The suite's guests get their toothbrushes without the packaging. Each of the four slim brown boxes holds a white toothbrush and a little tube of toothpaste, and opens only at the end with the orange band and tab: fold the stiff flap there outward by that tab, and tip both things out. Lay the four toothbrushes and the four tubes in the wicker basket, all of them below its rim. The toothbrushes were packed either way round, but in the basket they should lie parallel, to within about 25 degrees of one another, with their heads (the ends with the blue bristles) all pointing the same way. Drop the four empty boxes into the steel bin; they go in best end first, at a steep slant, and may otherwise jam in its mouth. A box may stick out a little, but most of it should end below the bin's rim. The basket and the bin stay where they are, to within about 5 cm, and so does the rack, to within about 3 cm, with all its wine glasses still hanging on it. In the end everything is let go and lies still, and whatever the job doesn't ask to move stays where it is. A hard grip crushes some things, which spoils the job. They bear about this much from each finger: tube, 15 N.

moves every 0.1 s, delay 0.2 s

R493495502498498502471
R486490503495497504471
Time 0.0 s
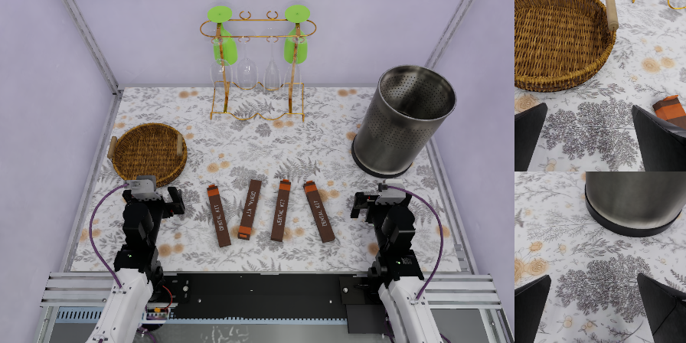C560 R583709357504525597600494498090 L431711359500523597599490502091

R466476510489494509479
R448458517487492514500
R432450525485492515500
R426455526483495515500
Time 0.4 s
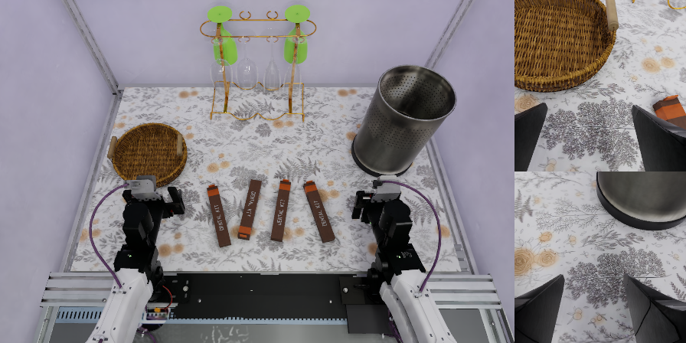C560 R574708358493538592600498508062 L431711359500523597599490502091

R421468522482498512500
R419477518482500509500
R417485511484501506500
R417490508486502504500
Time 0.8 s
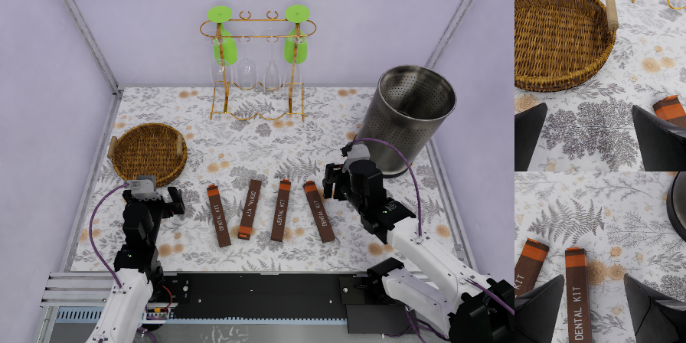C560 R547698366478555580597511520062 L431711359500523597599490502091

R417498500488503502500
R417503494489503500500
R419509486492504499500
R420512482493504498500
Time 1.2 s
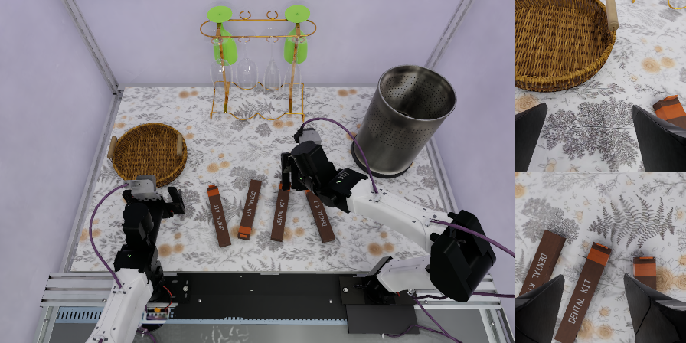C560 R517699366473567569596514524062 L431711359500523597599490502091

R425517475495504497500
R427520471496504497500
R435521467498504497500
R441522464500503497500
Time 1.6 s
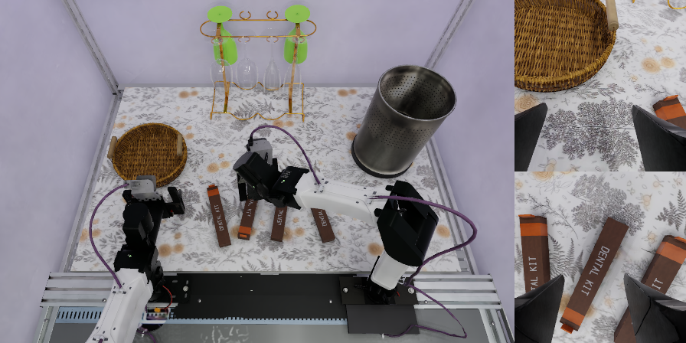C560 R493706359472573562595513527062 L431711359500523597599490502091

R459516472501504497500
R473509481502505498500
R489499495503506499500
R497492502504506500500
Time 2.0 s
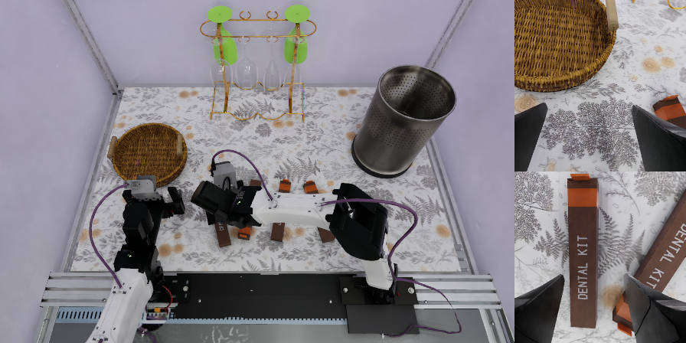C560 R474716347473577558595510530062 L431711359500523597599490502091

R501490506504506500500
R501490506504505500500
R500490506504504500500
R500491506503504500500
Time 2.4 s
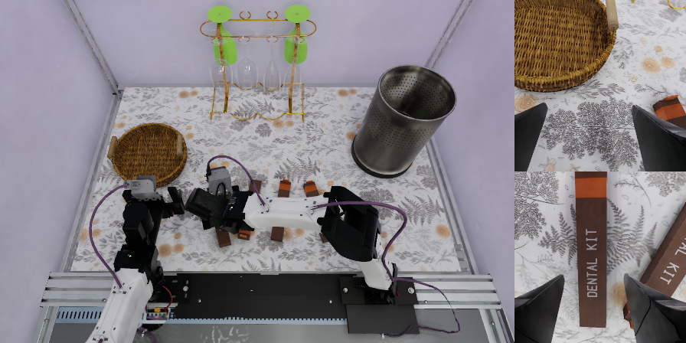C560 R472717345475577559596509528062 L431711359500523597599490502091

R500492504503503500500
R501496502
hold
hold
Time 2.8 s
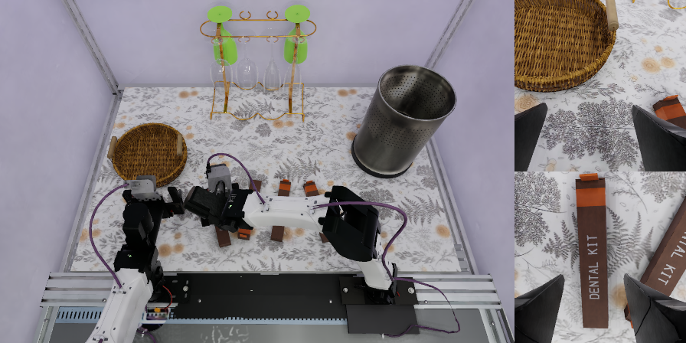C560 R472715347477575562596509525062 L431711359500523597599490502091

R500501498
R499501498
hold
hold
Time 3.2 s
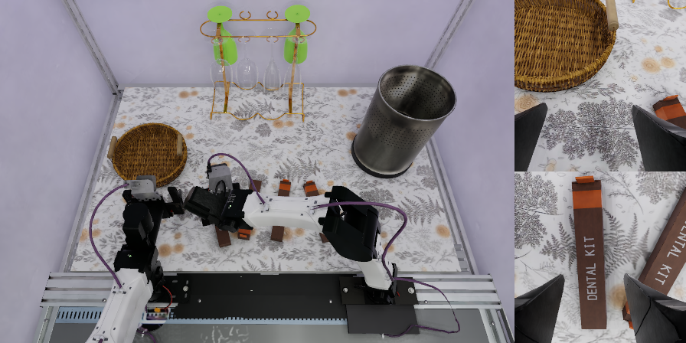C560 R472715347477575562597509525062 L431711359500523597599490502091

hold
R498506499499499498500
R496512498498498497500
R494525497497497493500
R493535495496496490500
R494533495496497491500
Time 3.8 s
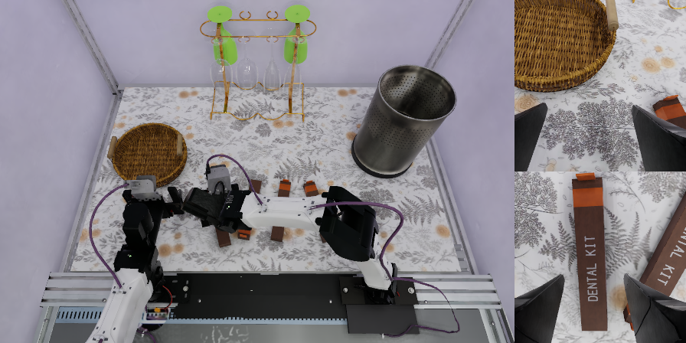C560 R472718347479576562597506525062 L431711359500523597599490502091

R497527495497497492500
R500512496498497495500
R498501498
R498496499
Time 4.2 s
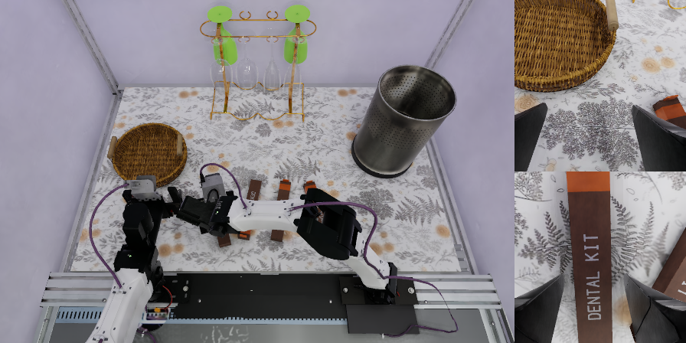C560 R471728346486579559597498526062 L431711359500523597599490502091

R499497499
R499498499
R499498499
R499498499499498500460
R499498499499499500460
